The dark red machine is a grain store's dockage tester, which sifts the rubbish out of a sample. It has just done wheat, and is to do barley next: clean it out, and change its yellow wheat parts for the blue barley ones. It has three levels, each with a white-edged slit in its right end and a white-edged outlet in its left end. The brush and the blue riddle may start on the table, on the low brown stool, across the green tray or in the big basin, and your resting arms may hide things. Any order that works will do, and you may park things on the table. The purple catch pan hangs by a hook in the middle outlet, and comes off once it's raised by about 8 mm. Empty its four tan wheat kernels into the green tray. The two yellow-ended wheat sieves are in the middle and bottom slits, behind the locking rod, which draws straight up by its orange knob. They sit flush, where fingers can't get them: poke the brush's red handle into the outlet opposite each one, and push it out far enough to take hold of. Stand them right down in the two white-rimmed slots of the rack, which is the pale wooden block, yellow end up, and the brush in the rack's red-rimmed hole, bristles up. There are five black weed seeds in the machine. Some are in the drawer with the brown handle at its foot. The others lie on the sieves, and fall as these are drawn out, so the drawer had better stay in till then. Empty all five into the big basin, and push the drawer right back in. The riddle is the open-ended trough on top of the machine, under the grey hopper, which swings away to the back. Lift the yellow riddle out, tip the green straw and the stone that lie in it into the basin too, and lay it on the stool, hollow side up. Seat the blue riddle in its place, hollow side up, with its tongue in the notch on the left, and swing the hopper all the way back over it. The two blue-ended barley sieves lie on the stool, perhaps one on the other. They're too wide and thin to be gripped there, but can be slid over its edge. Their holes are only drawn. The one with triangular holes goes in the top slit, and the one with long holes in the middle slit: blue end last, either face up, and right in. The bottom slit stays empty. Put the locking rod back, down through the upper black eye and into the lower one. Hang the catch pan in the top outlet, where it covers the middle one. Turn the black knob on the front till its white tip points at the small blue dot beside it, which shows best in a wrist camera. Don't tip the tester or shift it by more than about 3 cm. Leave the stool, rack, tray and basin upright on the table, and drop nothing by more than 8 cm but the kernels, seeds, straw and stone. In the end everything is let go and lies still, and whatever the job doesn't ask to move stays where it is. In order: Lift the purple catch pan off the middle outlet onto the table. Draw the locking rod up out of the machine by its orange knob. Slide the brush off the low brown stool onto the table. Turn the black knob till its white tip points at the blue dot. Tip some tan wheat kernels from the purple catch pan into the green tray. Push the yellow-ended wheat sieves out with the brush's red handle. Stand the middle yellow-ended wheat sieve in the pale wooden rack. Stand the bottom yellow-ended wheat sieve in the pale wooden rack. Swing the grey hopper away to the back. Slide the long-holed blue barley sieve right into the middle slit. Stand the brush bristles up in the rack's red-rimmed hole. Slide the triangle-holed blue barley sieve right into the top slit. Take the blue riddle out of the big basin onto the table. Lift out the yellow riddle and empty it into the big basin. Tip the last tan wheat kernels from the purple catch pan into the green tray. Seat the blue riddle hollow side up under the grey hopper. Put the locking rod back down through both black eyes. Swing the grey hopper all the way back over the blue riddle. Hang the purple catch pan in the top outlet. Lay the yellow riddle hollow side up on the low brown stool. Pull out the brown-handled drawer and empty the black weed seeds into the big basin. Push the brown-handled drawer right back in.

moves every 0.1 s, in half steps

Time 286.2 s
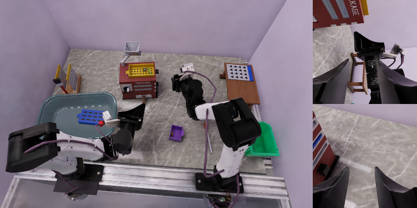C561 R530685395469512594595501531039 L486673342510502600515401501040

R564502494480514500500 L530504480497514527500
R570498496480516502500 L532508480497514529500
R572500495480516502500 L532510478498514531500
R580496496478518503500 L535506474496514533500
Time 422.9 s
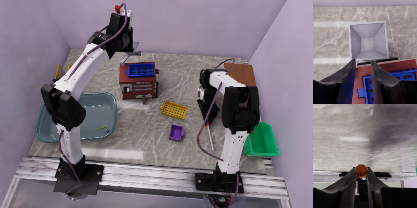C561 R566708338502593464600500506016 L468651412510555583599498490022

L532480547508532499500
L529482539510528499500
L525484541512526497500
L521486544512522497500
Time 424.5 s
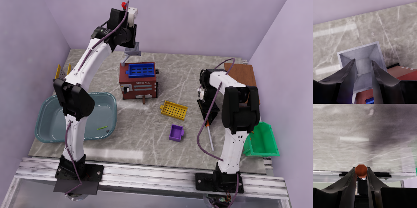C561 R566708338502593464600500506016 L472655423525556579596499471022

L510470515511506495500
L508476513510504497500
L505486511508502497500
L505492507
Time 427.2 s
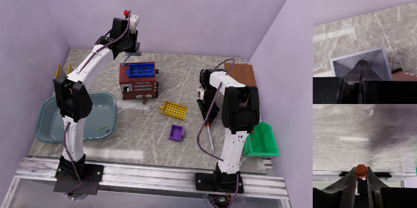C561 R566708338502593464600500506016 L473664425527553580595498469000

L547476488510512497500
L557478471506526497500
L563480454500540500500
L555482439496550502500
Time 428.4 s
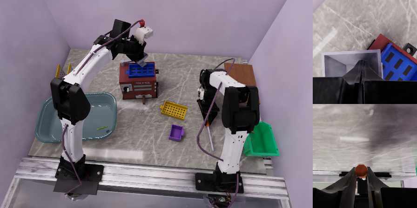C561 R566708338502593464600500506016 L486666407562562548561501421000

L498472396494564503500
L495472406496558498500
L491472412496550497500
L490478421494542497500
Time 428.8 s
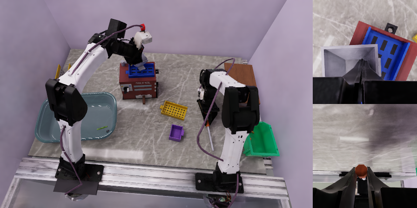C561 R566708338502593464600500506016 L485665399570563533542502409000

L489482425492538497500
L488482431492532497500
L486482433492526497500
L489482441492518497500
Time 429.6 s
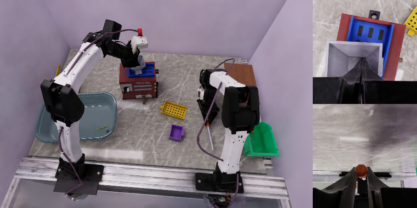C561 R566708338502593464600500506016 L482664394575563522526503403000

L485484443490514497500
L485484445488514497500
L488484447488510497500
L492484453488508497500
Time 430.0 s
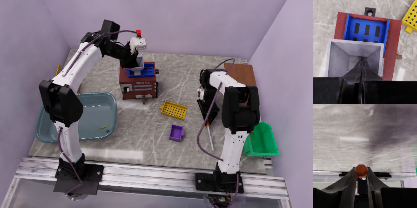C561 R566708338502593464600500506016 L481664392576562520522504403000

L493486455488506497500
L493486457488506497500
L495486456486504498500
L495486458488504497500
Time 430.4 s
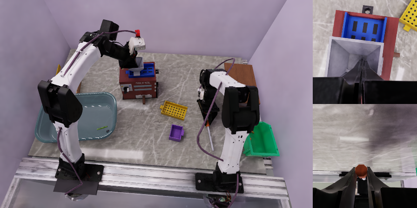C561 R566708338502593464600500506016 L480663390576563518521503402000

L500490464488504497500
L503496473490504499500
L504506481490502499500
L505508487492500501500
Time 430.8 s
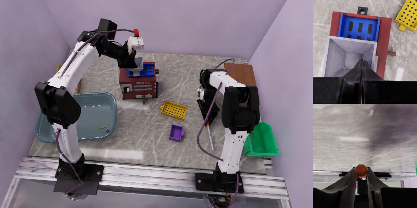C561 R566708338502593464600500506016 L479661389577562517520503402000

L503508488492500501500
L503510488492500501500
L499508490492500501500
L499508490492500501500
L499508492492500501500
L499510492492500501500
L499510492492498501500
L499510492492498501500
L499508492492498501500
L499510492492498501500
L499508492492498501500
L499510492492498501500
R485476512511494505490 L502502502494500499500
R469454524520490512490 L503492512495500495500
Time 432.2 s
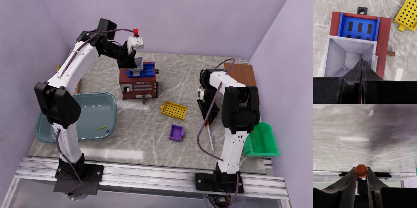C561 R566708338502593464600500507015 L479660388577561517520502402000

R463444531526488515490 L506488515495500493500
R446418541537482520490 L506470530499500488500
R437396546545476523490 L503450544504500485500
R430384551549474526490 L513424527508490483500
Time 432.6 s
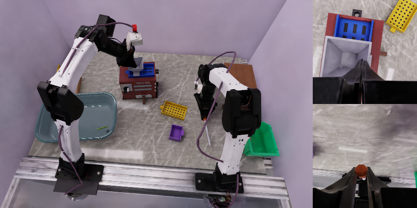C561 R560700345497598479599506514015 L480656387579560511519492402000

R428380551552474528490 L525406505514482484500
R435392542546476527490 L531428486521470489500
R440406533539478523490 L539434475532464494500
R443414531537478522490 L549440474542458495500
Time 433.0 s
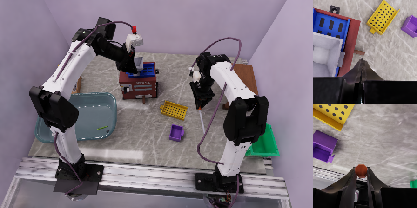C561 R552687352487599498596513525016 L482654373579561510528479406000

R445418531535478522490 L554452498550456496500
R445416531537480522490 L551472520552450494500
R448412533539480522490 L546490533550448494500
R455424526532484518490 L538484552547454492500
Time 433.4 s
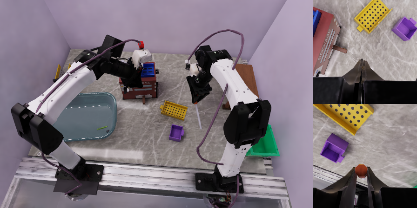C561 R546679356480598508593516534016 L488659359573565520541482411000

R453422530535482520490 L540478552549454488500
R452422534537482520490 L544472551551452486500
R446414537541482521490 L546482533551450486500
R451422532539484520490 L547466539550458484500
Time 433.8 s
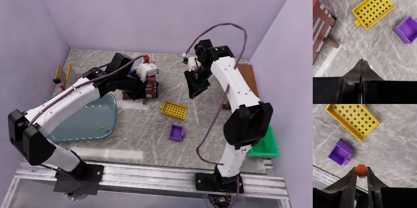C561 R542673359474595515590519540016 L491667351566569530553486416000

R450416534541482521490 L547462541550456480500
R448412536543482521490 L547462543550454478500
R445404543545480523490 L550474530548450478500
R448412538543482521490 L550464534546456478500
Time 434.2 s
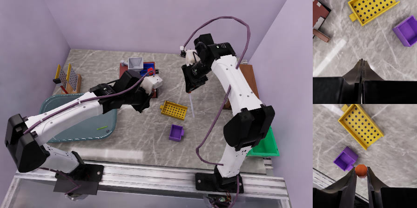C561 R537666363467591524586519547016 L495674343559570540562492422000

R448410536543482521490 L554462532545456474500
R448410536543482521490 L552460534545452472500
R442400539547480523490 L555472522543448473500
R446406537545482521490 L553462526541454473500
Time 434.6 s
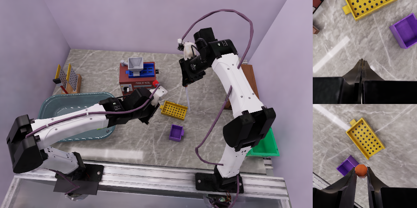C561 R533659367460586531582519554016 L498680336552570549570497429000

R444406539545482523490 L557464523541452469500
R444406539545482523490 L557472523539450469500
R441396543547480525490 L560492511537446471500
R446404539545482523490 L558490513533454474500
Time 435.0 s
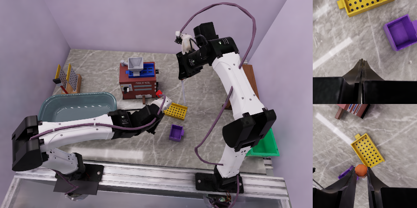C561 R528652371453579539578517560016 L503684329545568558579501438000

R442406539545480523490 L558494511531452474500
R441414543543480523490 L556494509531450472500
R435408546547478525490 L558500499533446472500
R439414546543480521490 L559488503531454472500
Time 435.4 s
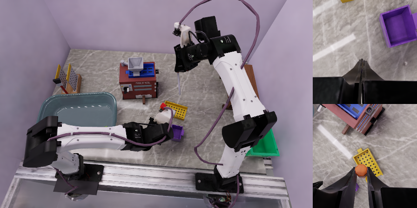C561 R523644375445570545573515566016 L505693321534568565586505449000

R436424550543480521490 L564482500531454470500
R432428556543480521490 L569476502532452466500
R427428563545480523490 L573486491532450466500
R434432556541482521490 L566488494531458470500
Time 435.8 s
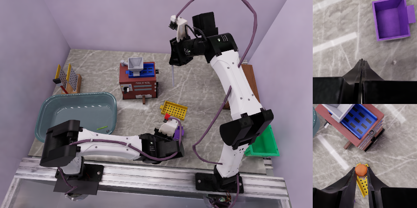C561 R517640381438561549569512572016 L510698314524566571593506463000

R431434561543482521490 L552478510531468472500
R431438561543482521490 L542460533531476470500
R431438563543482521490 L541450543530482468500
R434442558541482519490 L547448543528486468500
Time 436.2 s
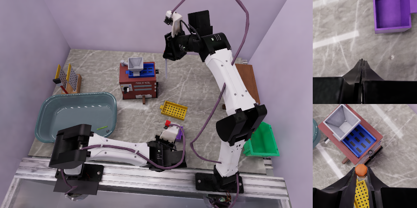C561 R510638388432553552565509576016 L510701311519565573595507469000

R443442547536484518490 L549450542529488470500
R452448538532488514490 L549450542529490470500
R459454529530490513490 L549452540527490473500
R463460525527490511490 L544458535525492475500
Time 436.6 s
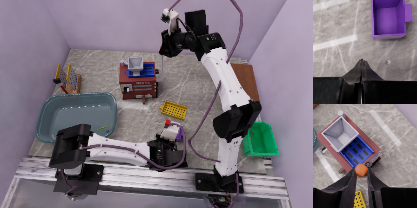C561 R507637393430548553563506578016 L512698312520561576596505471000

R464466522525490509490 L538466530521494477500
R466476522521492510490 L529478525516494482500
R466484522519492508490 L522486517512496486500
R466490522517492508490 L516492512507498491500
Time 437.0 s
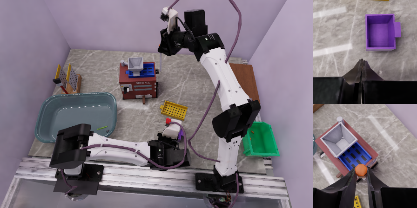C561 R506637395429545554562504578016 L515695315522554581597499474000

R468488518515492506490 L511496507503500496500
R471486514515492506490 L504500502
R473482509515492506490
R475474507517492506490 L498504496
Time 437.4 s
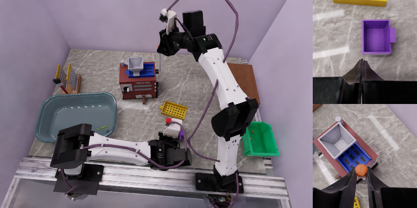C561 R505639396429545554562504579016 L517694316523552582597497474000

R475472507517492508490 L496504497
R475474507517492506490 L496504497
R477476507515494506490 L496504497
R485478506513496505490 L496504497
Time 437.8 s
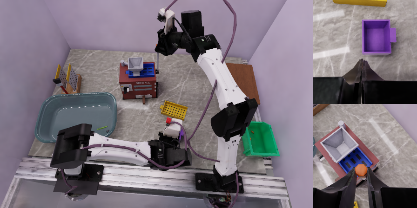C561 R502637396426542553559502580016 L517694316523552582597498474000

R493482505509498505490 L496504497
R500486504506500503490 L496504497
R504490502 L496504497
R506492499 L498504496
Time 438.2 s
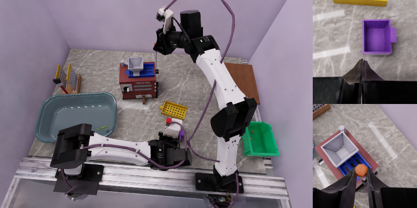C561 R501637397425539554558501581016 L516694316523552582597498474000

R506490497 L498504496
R506490497 L500504498
R506490497 L500502498
R506490497
R506490497
R506490497
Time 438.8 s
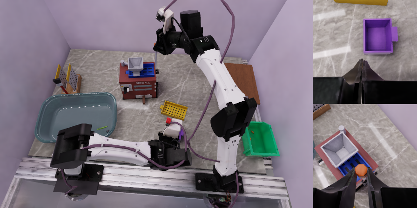C561 R501637398425539554558501581016 L516694316523553582597499474000

R506490497
R506490497
R505506495 L519510522502502496521
R507524495500502500490 L536518546501506492521
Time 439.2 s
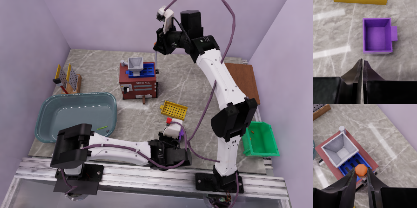C561 R501636397425539554558501581016 L517694317524553581596498473011

R506530497 L538518548501506490519
R502524504 L523532558502502496500
R499510512 L510538551500498500500
R499504512 L505536542
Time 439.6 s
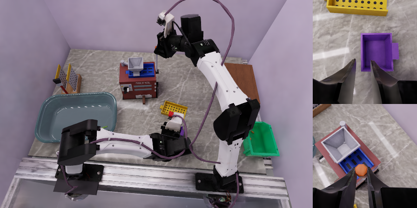C561 R502639396425540553558501581016 L519699325523553582597498474021

R499504510 L501528528
R499506508 L504514514
R497512506 L518510512501502494500
R497520506 L524514519503502492500
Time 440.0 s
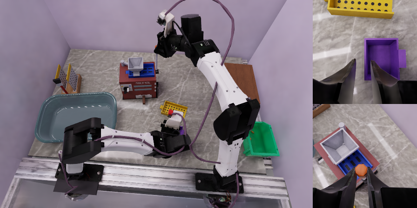C561 R502640396425539554559501581016 L519701328522554581597499474021

R498520504 L522516519503502492500
R500516504 L519520522501502494500
R500510504 L515518520501500494500
R500510502 L510518517
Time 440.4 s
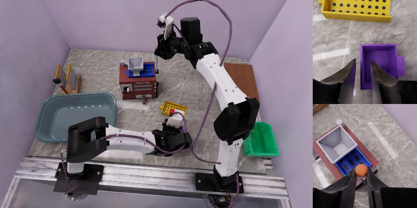C561 R502643397425539554559501581016 L521704330523553582597498474021

R500512502 L506522513
R500514502 L503522510502500498500
R500516502 L501522508
R498516502 L499522508500500500500
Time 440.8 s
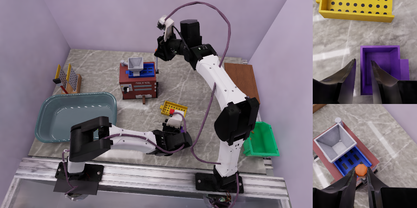C561 R502645397425539554559501581016 L520707331523553582596498474021

R498512500 L499518508
R500506500 L501512508
L503508506
L502506504
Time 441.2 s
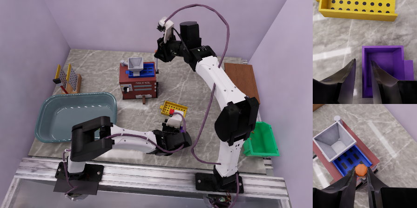C561 R502646397425539554559501581016 L520708332522554581597499474021

L502506504
L502504504
L500504504
hold
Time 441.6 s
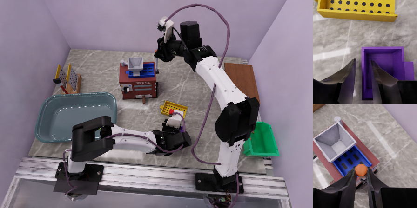C561 R502646397425539554559500581016 L520709332523553582597498474021

hold
hold
hold
R498520500 L500498500500500500479
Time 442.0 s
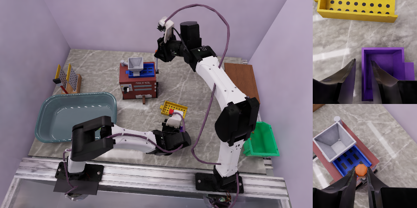C561 R502646397426539554559500581016 L520709332523553582597498474017

R498540502 L500498500500500500479
R498558502 L500498498500500500487
R498566502
R498568502
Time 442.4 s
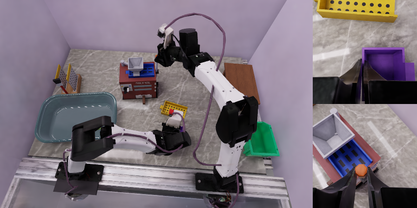C561 R502655397426539555559501580016 L520709332523553582597498474003

R496564502
R498554502 L500478500
R498544502 L500462500
R498536502 L500450500
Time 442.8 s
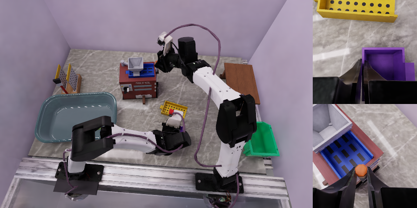C561 R502663397426539555560501580016 L520709332523553581597498474003

R498530502 L500440498
R498528502 L502442500
R498528502 L506444501
R498530502 L512446503503498492498
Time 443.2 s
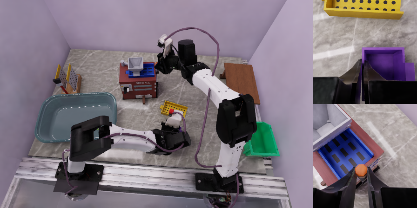C561 R502665397426538555560500580016 L518708332520555581596503474003

R498534502 L516446502503498490498
R496534502 L519446504503498488498
R498540502 L519448504503498488498
R498546502494500497490 L519452504505500487498
